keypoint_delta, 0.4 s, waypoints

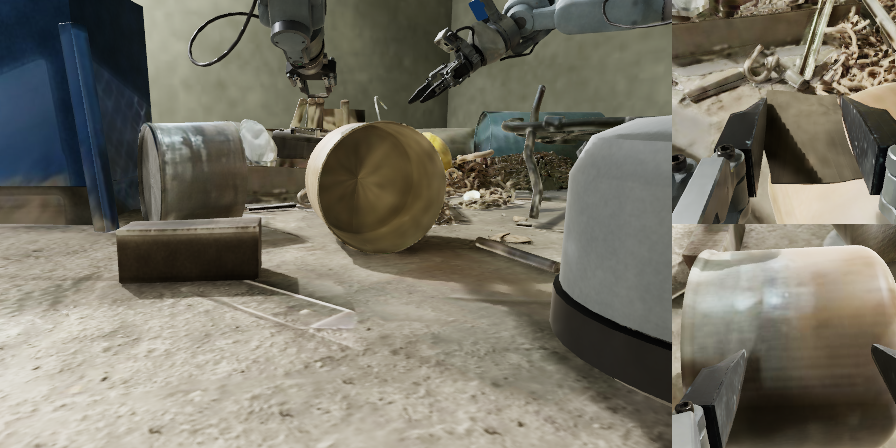R 170 -36 1085, -78 60 -16, -20 0 98, 71. L -36 -51 1064, 9 37 92, 100 0 -10, 40. Camera 264, 0 21 98, 100 0 0

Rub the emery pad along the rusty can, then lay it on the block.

R504496498499500504501500496 L426547431464506506472506490
